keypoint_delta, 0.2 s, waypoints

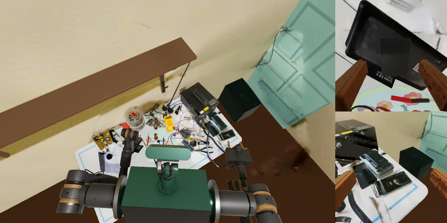R 439 1191 320, 6 35 93, 100 0 -6, 72. L -268 1307 344, 0 100 0, -4 0 100, 47. Camera 1367, -1 91 42, 100 1 0

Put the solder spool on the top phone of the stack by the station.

R500500500499500500499500500 L493429495500501504501501495
